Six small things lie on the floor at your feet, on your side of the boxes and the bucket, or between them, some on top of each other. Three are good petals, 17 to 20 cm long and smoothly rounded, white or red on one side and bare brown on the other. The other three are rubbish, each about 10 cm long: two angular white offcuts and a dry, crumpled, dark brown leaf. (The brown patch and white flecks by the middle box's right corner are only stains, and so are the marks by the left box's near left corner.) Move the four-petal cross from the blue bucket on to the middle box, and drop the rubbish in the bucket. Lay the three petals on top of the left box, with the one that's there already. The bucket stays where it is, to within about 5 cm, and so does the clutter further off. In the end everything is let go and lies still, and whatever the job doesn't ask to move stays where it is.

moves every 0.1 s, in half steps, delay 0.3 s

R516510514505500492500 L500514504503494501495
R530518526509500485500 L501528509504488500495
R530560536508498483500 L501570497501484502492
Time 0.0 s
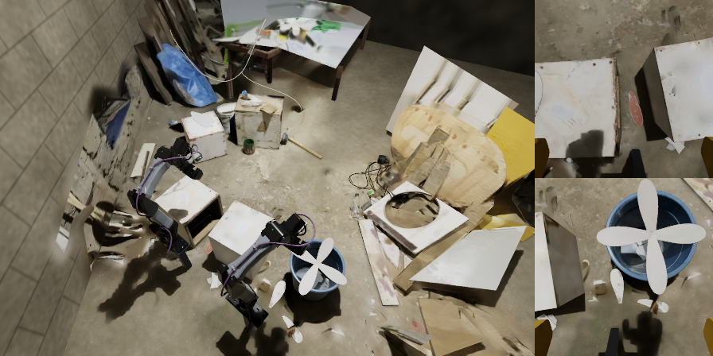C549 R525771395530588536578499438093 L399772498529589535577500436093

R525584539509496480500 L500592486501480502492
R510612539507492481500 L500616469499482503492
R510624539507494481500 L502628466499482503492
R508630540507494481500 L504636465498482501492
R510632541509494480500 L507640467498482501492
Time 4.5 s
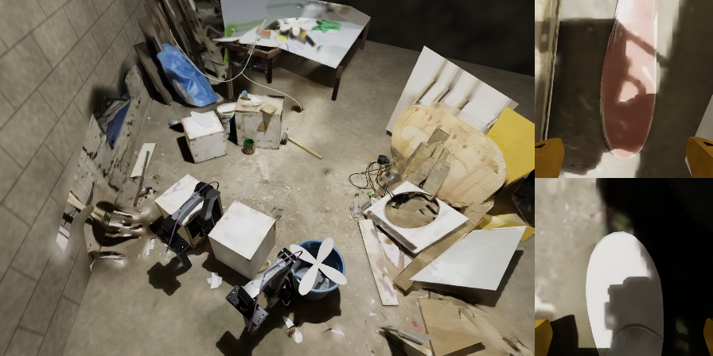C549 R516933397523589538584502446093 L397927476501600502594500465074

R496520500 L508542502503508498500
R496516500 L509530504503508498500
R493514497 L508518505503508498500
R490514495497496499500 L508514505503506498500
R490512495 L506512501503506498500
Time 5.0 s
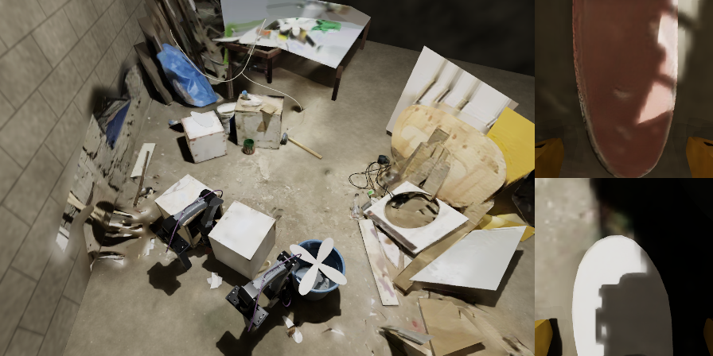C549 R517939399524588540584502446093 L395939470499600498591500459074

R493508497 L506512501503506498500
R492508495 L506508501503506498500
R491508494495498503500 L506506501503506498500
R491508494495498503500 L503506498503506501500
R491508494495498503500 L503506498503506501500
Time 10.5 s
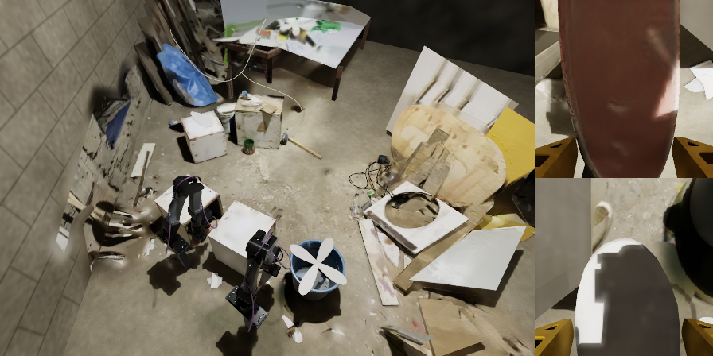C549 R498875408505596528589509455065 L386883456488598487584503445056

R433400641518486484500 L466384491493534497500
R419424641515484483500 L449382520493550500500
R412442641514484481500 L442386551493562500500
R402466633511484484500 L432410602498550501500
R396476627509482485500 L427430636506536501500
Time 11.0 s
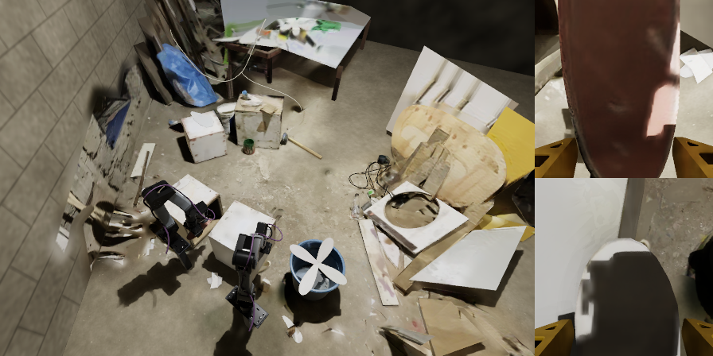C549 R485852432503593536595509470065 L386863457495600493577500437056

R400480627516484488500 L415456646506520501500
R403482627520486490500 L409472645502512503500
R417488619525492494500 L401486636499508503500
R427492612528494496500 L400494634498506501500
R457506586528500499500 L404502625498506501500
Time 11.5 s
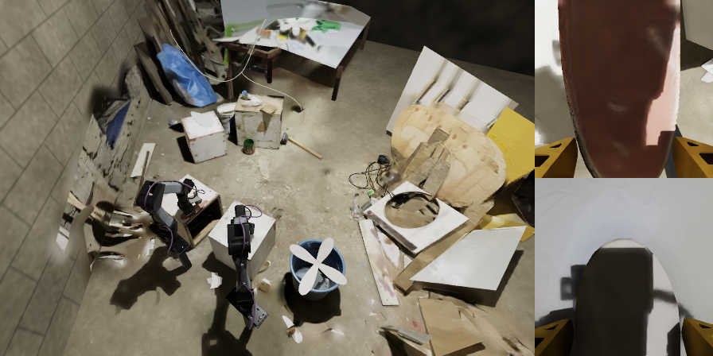C549 R460850456502593538600502491065 L374848484499600497571499430056

R482516568527504502500 L408508617498504501500
R500512552524506501500 L421516600504502502500
R504504545522508501500 L429520590507498503500
R505496542522508501500 L454534555507498503500
R506496539520508502500 L472544539508496505500
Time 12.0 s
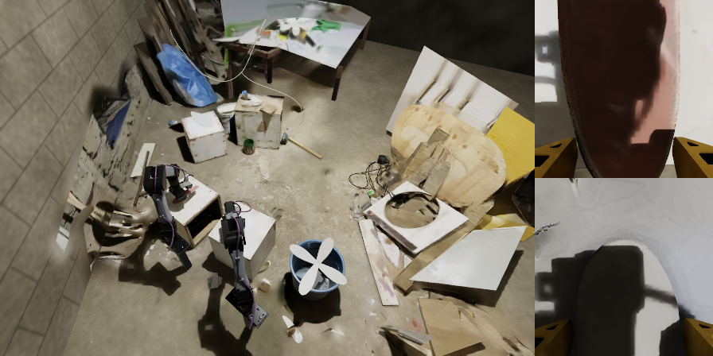C549 R448858466500592539600500499065 L355851513499600498574500433056

R506498536519508500500 L488540515504498502500
R508498531517508501500 L490532504501500502500
R508500531517508501500 L493522497
R506502529516508499500 L494518494
R508504528514508500515 L495516492499500503500
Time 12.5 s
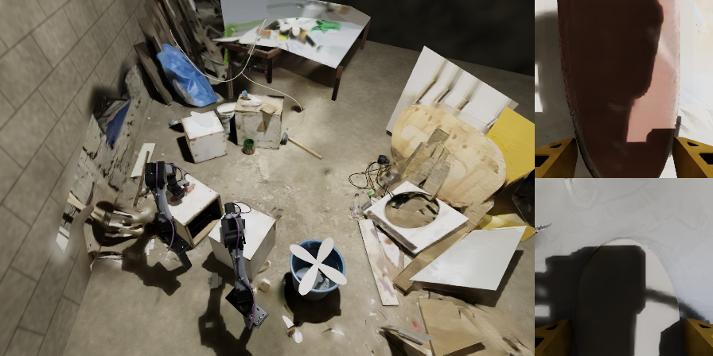C549 R447861467500592540600501499065 L348859521499600499576500435056

R509506525514508500515 L494518487
R511504517511508498510 L494516487497500502500
R513504506505506497500 L494512487
R512484500501504497500 L494508487497500502515
R510464494499502498500 L496508486497500502515
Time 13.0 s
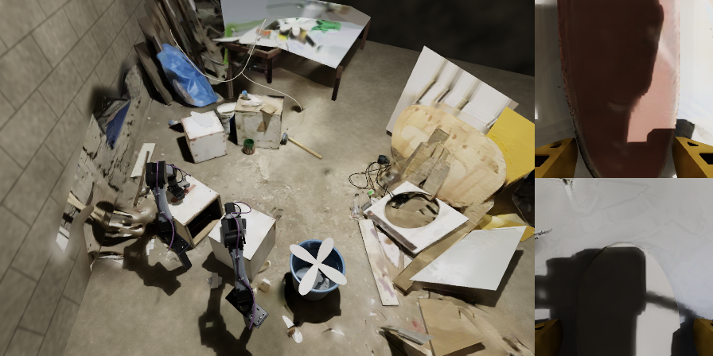C549 R447861468500591541600501499079 L348862522499600499576500435056

R535450485496502500514 L497502476491498501510
R561438473494502502513 L499498465486498500500
R599434459493504504507 L502472461486490500500
R634432453494508506500 L504448457484482501500
R652438449496510505500 L538434455487464501523
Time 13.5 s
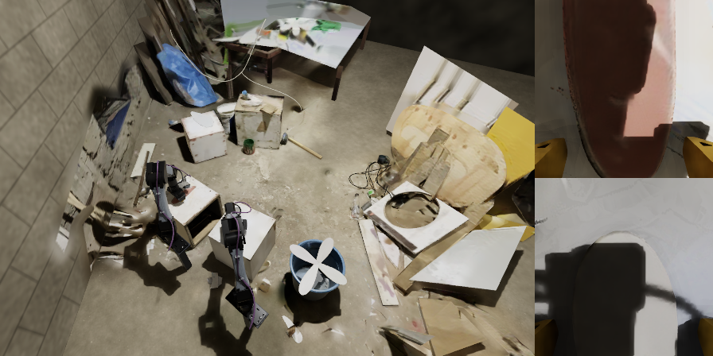C549 R449861465501593537600500498089 L349863521499600498576499435070

R652446449498510504500 L568422462495450503523
R645458441498508504500 L615424453499442506513
R643462438497508502500 L648440430495440503500
R645466437498508501500 L663460406489440502500
R647468438500510500500 L664470401488442500500
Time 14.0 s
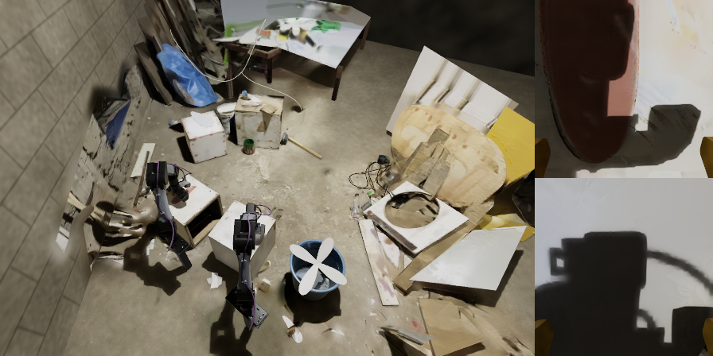C549 R477856453503597524599500487092 L355857517500600493585497447092

R648470435502510499500 L663474402492444498500
R647470433502510496500 L659474404493444497500
R646472432501510494500 L656476402493446497500
R646474432501510494500 L652476404493446497500
R653474434502512492500 L649476403495448496500
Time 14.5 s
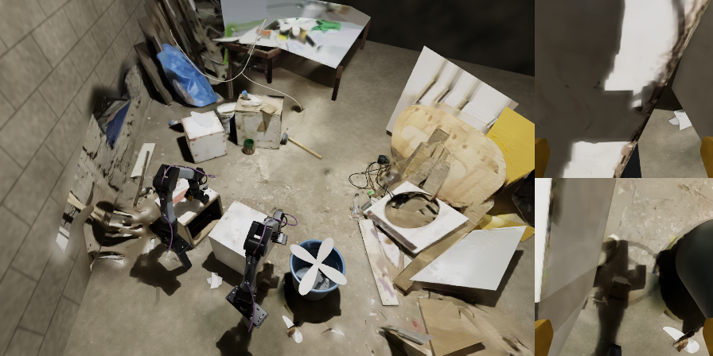C549 R508856437503599513597501474092 L390853503499600491594498467092

R659478437504512491500 L653476408498448497500
R655490435501514490500 L654476417501454494500
R648500430499514491500 L654482422500458493500
R631498441500512488500 L628490429498470494500
R618494451501512487500 L610494438501478494500
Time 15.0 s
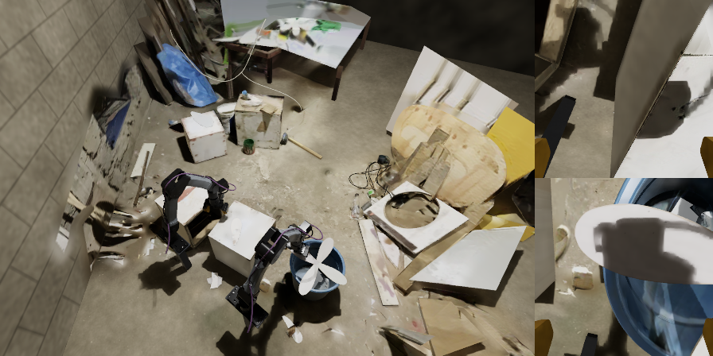C549 R538854420505600509592499461092 L422851483502599489599496486092

R593488472503510486500 L580492459503492493500
R576488482505510485500 L560490472503502493500
R552488493504506488500 L536490489503502493500
R537488498502502489500 L521492499
R531488504502500489500 L513492501
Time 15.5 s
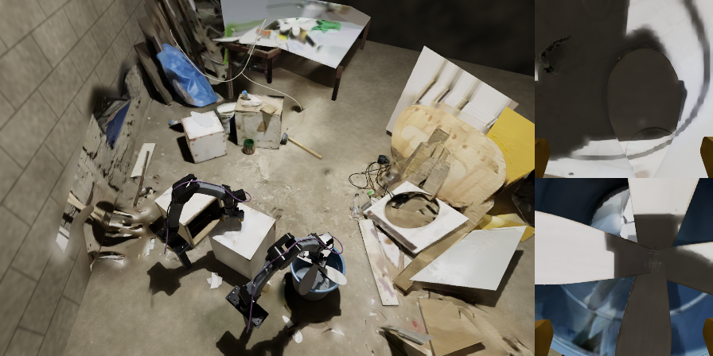C549 R559856408507600507586498450092 L445851468505599490600494493092

R528488503502500489500 L512492504
R528488503502500489500 L512492504
R528488503502500489500 L512492504
R525488503502502489500 L511492502
R523492502504502491500 L509494504
R517494501503502493500 L506496501
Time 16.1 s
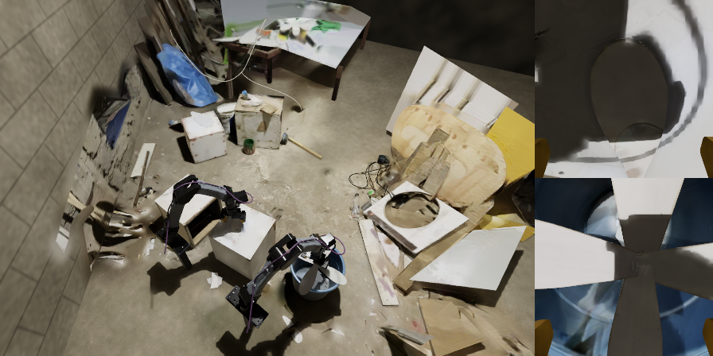C549 R561856408507599507586497449092 L447851468506599491599493492092

R514494503504502495500 L503496501
R509494504 L503496501
R506496506
R503496505
R502496503
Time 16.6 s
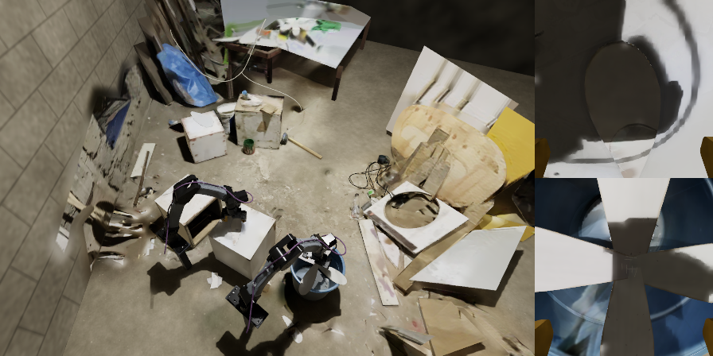C549 R563855407510599508586495449092 L448850468507599491599492493092

R499496503
R499496503
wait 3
R494510490498500504500 L506510487498492501500
R488524477495500508500 L513522473497484502500
R476550454492504514500 L509544469494488509500
R463576434488506522500 L499566472493494516500
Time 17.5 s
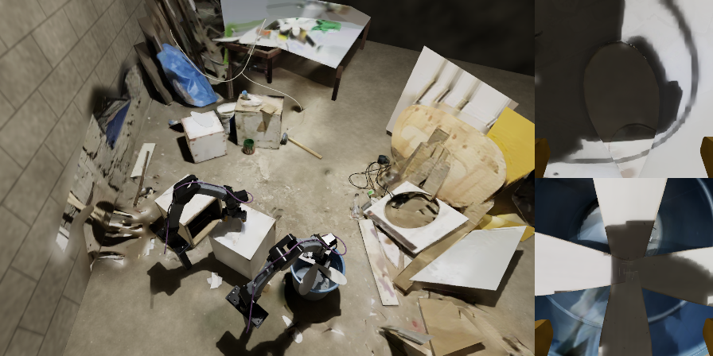C549 R564855408511599508586495449092 L449850468508599491599492493092

R457596435484506527500 L490568485492498517500
R454604449482504528500 L489554493492500514500
R460586471486500523500 L494534499495500508500
R469560481491498515500 L497526499497500507500
R480538491495498510500 L494524499497500507500
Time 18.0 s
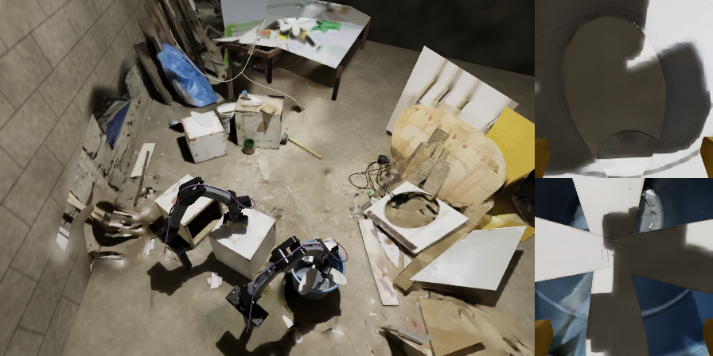C549 R563862401506600504584498445092 L450857463502599489600497496092

R487530494495498508500 L492526498495500508500
R485528495495498508500 L489524498495500508500
R484526493495498508500 L489520498497500507500
R484520493497498507500 L488518496497500507500
R486518492497498507500 L488516496497500507500
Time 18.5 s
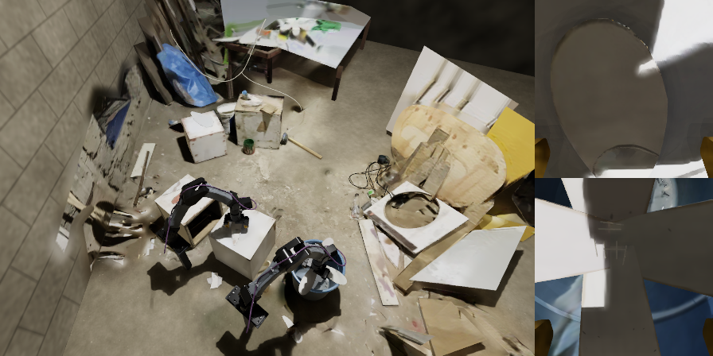C549 R561870399500600501583501445092 L451860463501599489600499496092

R484518493497498507500 L488516496497500507500
R484518493497498507500 L488516496497500507500
R485518495497498507500 L489514498
R487514494497498507500 L492508498
R491508496 L493504497
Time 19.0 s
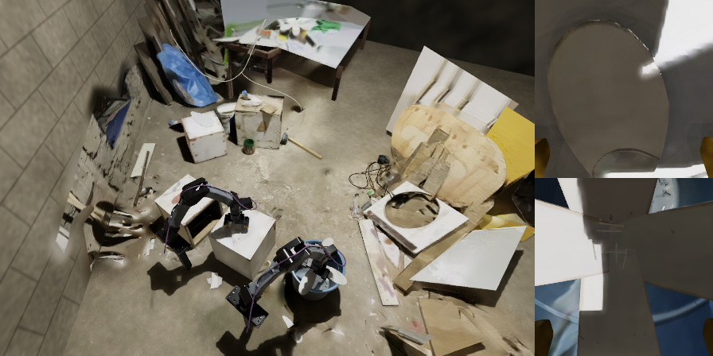C549 R561871398499600501583501445092 L450861463500599488600500496092

R493502497 L493504497
R496498498 L494504499
R496498498 L494504499
R496498498 L492504498
R496498498 L492504498
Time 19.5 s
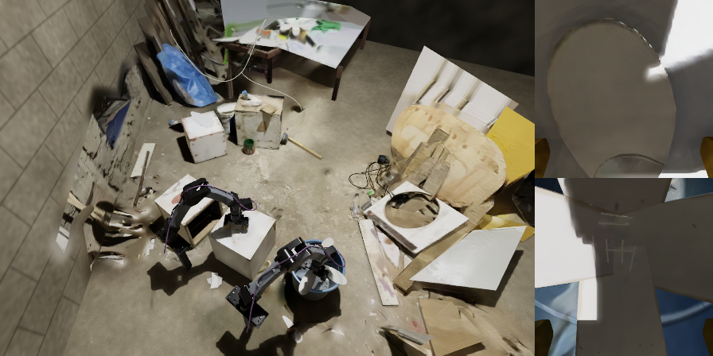C549 R560873398497600499584502445092 L450862463499599488600500496092

R496498498 L492504498
L492504498
L492504498
L492504498
L493504497
L493504497
R509498511502500496495 L493502497
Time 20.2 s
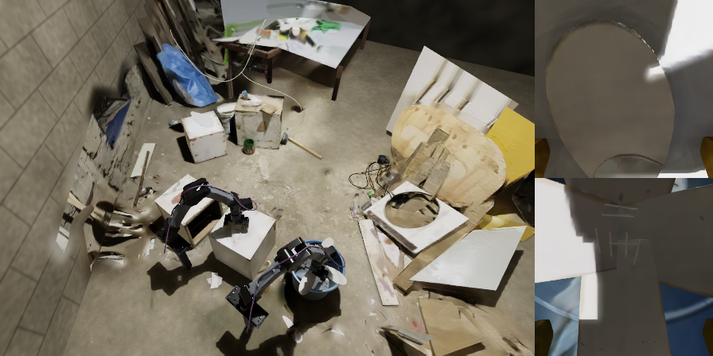C549 R559873397496600499584503445092 L450862463499599488600500496092

R516498521503498493495 L492500498
R515498519503498493492 L493500497
R510502515502498496494 L493500497
R502506511502498499492 L493500497498500501495
R501506509500498500492 L493500497498500501495
R501506509500498500492 L493500497499500503492
R498506508500498500492 L493500497499500503492
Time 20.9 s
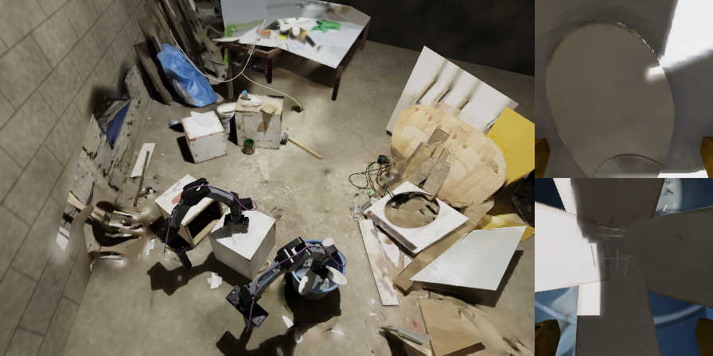C549 R561872399498600500584502446081 L450862463499599488600500496092

R496504505500500500492 L492500498499500503492
R498504504500500500492 L491500501499500503492
R498502501500500500492 L493500500499500503492
R500502500500500500492 L493500500501500502492
R500502500500500500492 L493500500501500502492
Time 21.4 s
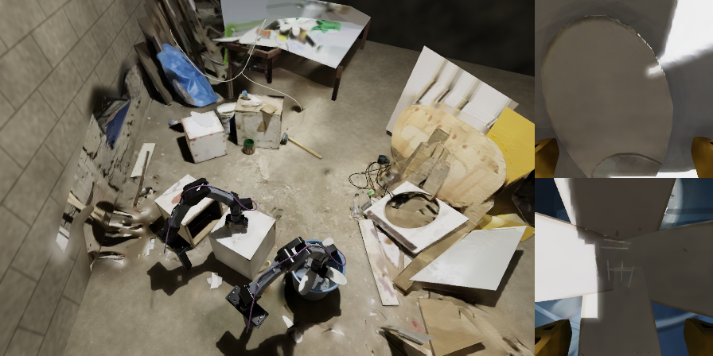C549 R561872400498600500584502446066 L451862463500599487600500497079

R500502500500500500492 L493500500501500502492
R500500500500500500492 L494500499501500502492
R500500500500500500492 L494500499501500502492
R502500499500502500492 L493500500501500502492
R502500499500502500492 L494500502501500502495
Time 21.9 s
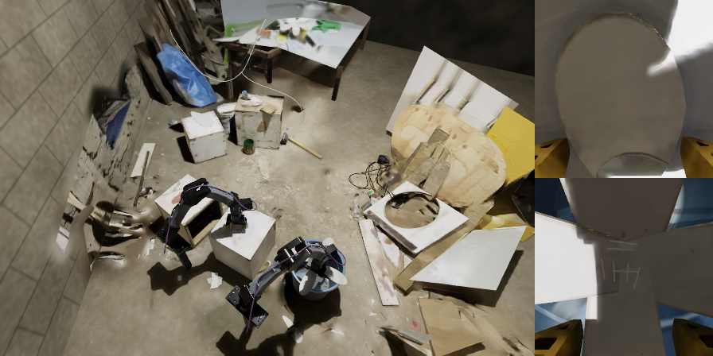C549 R561873400498600500584502446051 L450862462500599486600500497066

R502500499500502500495 L494500502501500502495
R502500499499500498495 L496500500501500502506
R502500499500500500506 L496500500
L496500500
L494500502
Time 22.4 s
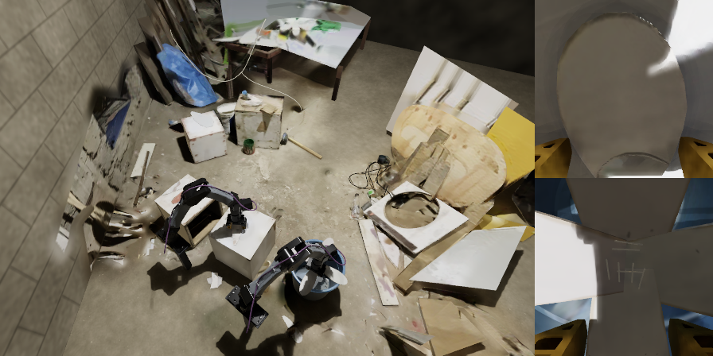C549 R561873400498600500584502446048 L450862462500599486600500497064

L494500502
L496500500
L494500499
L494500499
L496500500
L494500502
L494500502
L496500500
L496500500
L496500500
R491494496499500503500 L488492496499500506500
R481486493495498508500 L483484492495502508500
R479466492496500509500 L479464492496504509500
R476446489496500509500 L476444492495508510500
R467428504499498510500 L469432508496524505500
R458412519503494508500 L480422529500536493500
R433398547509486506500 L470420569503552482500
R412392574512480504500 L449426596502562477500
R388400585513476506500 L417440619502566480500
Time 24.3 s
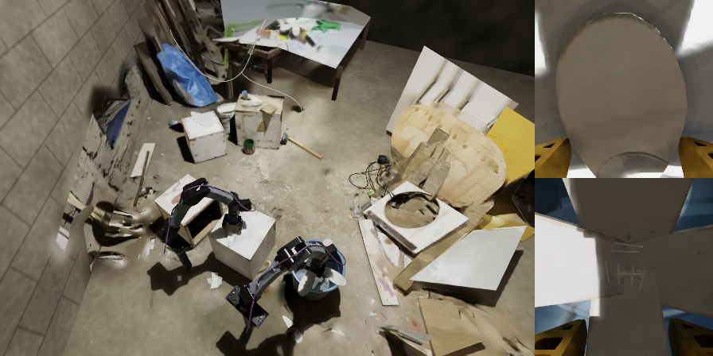C549 R558871398493600497584505447048 L443860460488598482599510491064

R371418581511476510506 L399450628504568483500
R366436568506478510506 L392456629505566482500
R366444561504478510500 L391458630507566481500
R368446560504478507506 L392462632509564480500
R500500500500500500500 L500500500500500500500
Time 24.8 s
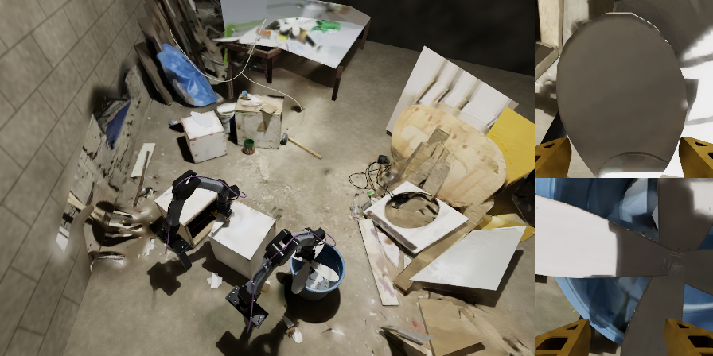C549 R543857413492600499592507462042 L423853478486597479593505463064

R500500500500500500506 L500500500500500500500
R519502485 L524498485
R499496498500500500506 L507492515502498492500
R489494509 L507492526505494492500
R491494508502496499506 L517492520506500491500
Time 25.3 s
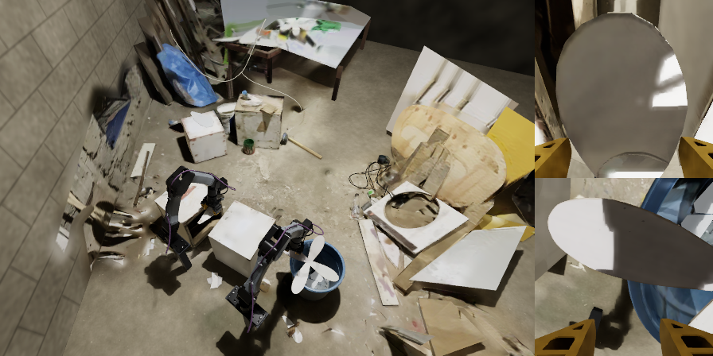C549 R531855420490599498595509471036 L408853486482596478586504449064

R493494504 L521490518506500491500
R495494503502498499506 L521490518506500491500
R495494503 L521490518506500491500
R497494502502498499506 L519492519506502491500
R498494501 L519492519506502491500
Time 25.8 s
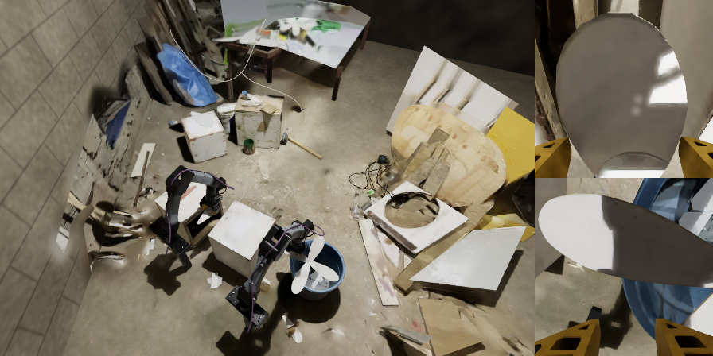C549 R531855420490599498595509471030 L406853487482596477587504451064

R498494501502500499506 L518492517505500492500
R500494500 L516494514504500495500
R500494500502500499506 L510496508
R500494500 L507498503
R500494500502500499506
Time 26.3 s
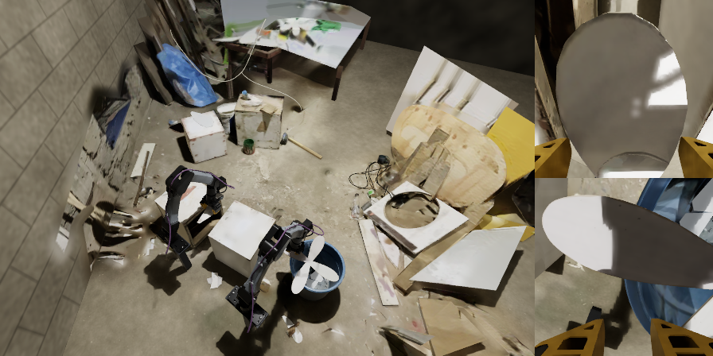C549 R531855420490599498595509472024 L408853488484596478587503450064

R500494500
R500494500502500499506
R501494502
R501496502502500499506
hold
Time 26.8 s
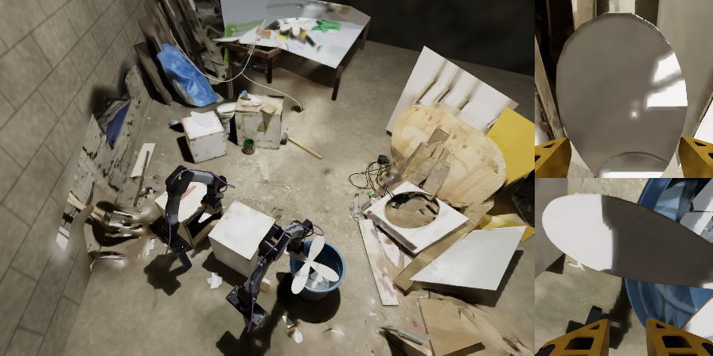C549 R531855420490599498595509472018 L408852489485596479587503451064

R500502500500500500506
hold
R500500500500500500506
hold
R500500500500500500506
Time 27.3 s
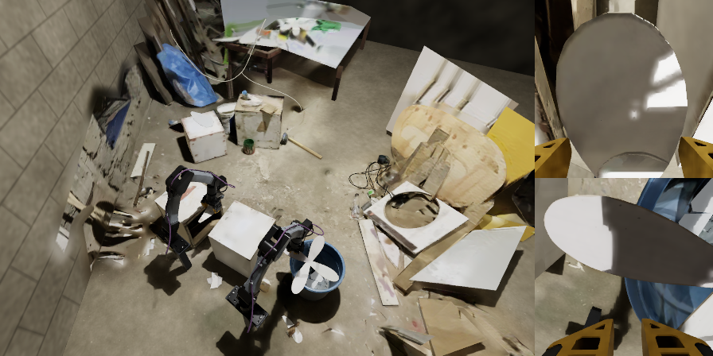C549 R531854420491600499596508472012 L409852489485597479587503451064

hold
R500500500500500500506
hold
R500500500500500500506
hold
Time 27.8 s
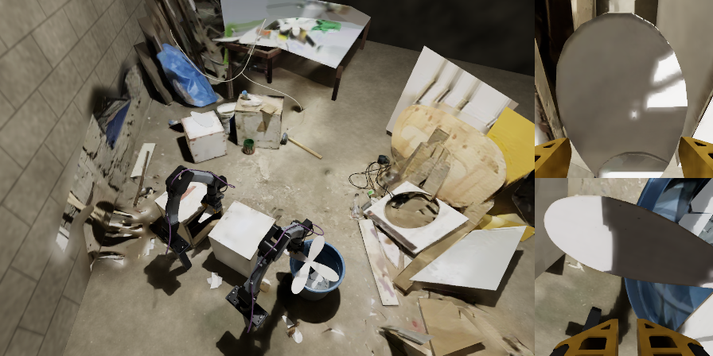C549 R531854420491600499596508472007 L409852489485597479587503450064

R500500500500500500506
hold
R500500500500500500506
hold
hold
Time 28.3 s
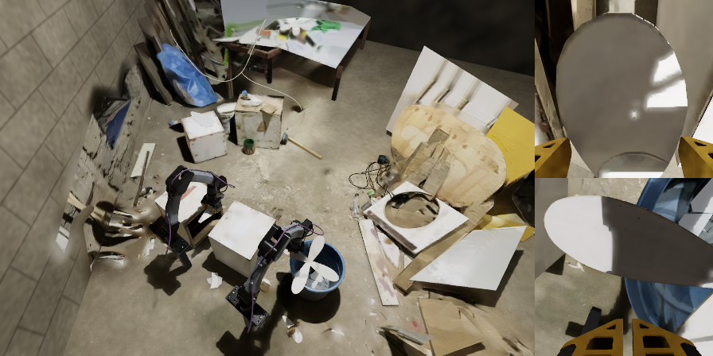C549 R531854420491600499596508472001 L409852489485597479587503450064

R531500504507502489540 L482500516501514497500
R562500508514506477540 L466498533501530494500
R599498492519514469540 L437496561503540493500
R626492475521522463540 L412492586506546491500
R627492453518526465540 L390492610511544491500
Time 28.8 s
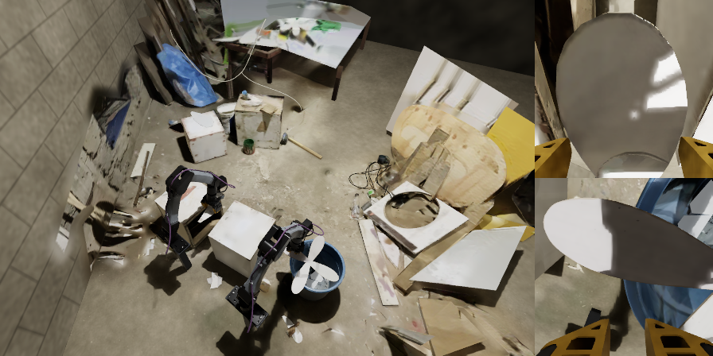C549 R531854421492600500596508472028 L408852489485597479585502448064

R612492448514526470525 L378490625512542490500
R576496459508518479510 L379494624516534492500
R551498468503514486500 L386502615517526494500
R528498480500508493500 L407520592515516498500
R515498486498504497500 L420532579513508499500
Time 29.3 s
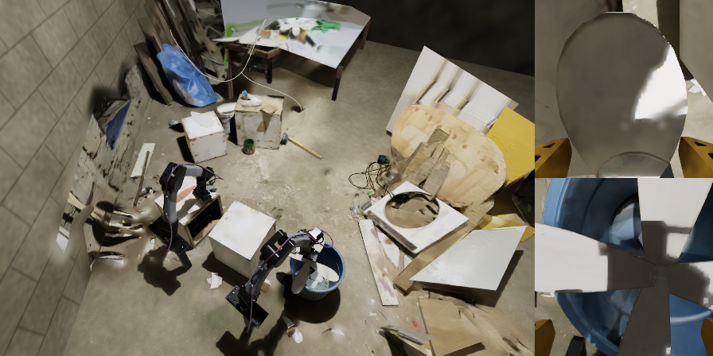C549 R549855414507599510591498458091 L391851506490598483575496434064

R511496491 L450548553510500501500
R509496492 L471562533508496502500
R509498492 L486560511503496505500
R511496491 L486554497499498506500
R511496491 L485546488494498506500
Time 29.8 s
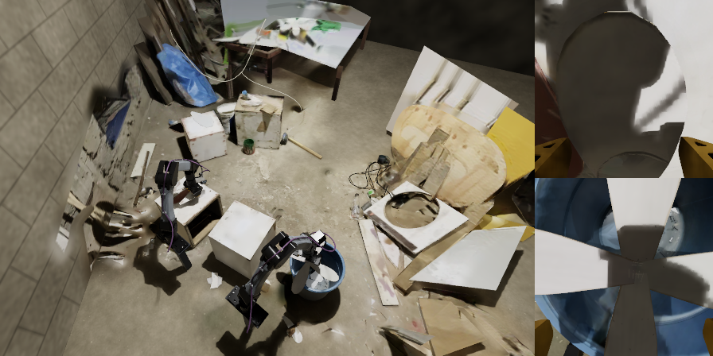C549 R551855411509599511589496455092 L376853522495600492574498432064

R509496492 L484542482494498506500
R509498492 L484540479493498507500
R507498493 L484536479494498506500
R507500496 L483532480494498506500
R503500498 L484530479494498506500
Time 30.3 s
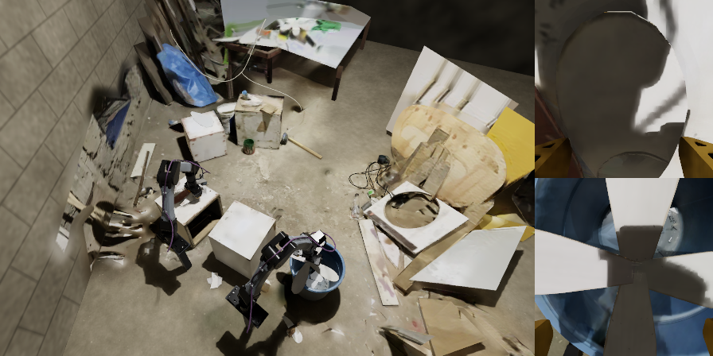C549 R551855411510599511589496455092 L375859524495600493574499433064

L484528479493498507515
L483528477492498505515
L482522468488498507510
L483514461484498508500
L480488449479498508500
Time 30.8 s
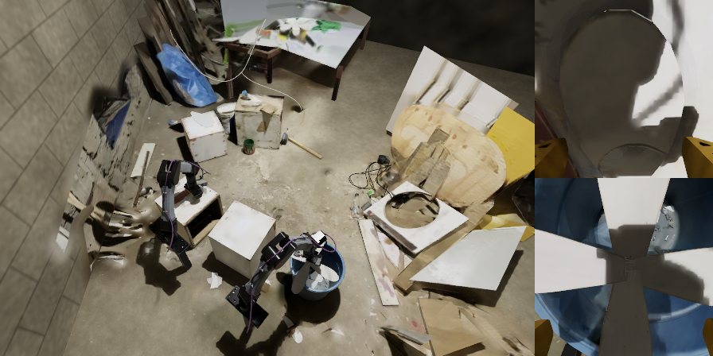C549 R552855410511599510589495455092 L375860524495600492574499433073

L478464436473498510500
L478426438475498509500
L480388453481498507500
L484372486496498505500
L488378503505498504500
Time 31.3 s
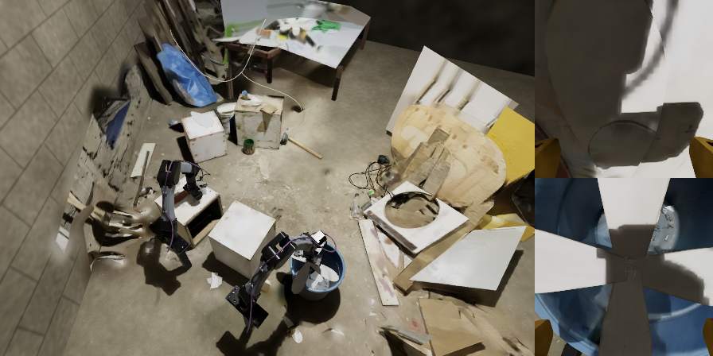C549 R552855410511599510589495455092 L375860519494599485574494433078

L488412507508498505500
L488442507508498505500
L487466501503498505500
L486474497
L486478492
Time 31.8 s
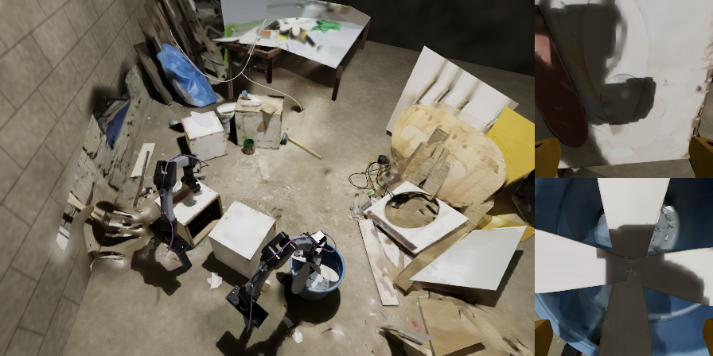C549 R552855410511599510589495455092 L375841521494599488574496433078

L486480492
L486480492
L486480492
L487482494
L491486496
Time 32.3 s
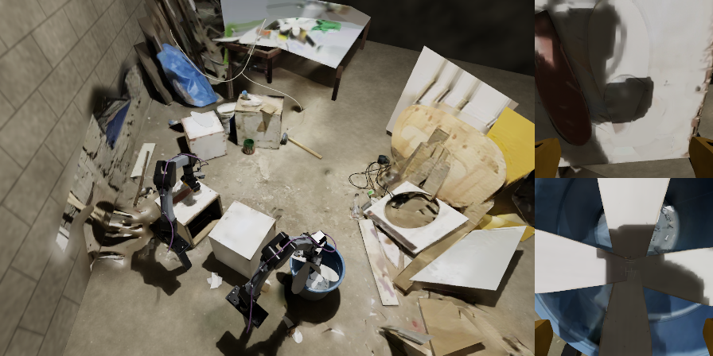C549 R552855410511599510589495455092 L375840522494599489574497433078

L494494499
hold
hold
hold
hold
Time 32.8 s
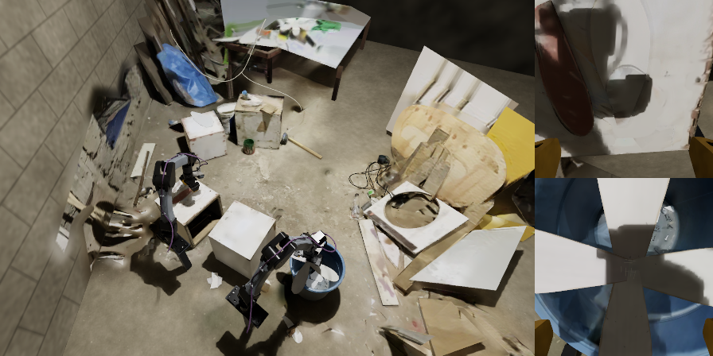C549 R552855410511599510589495455092 L374837521492599489574499433078

R496514490498502504500
R493526478497504507500
R483554454492508514500
R472580433485510521500
R469596439483508525500
R467606455482504528500
R469592473486502523500
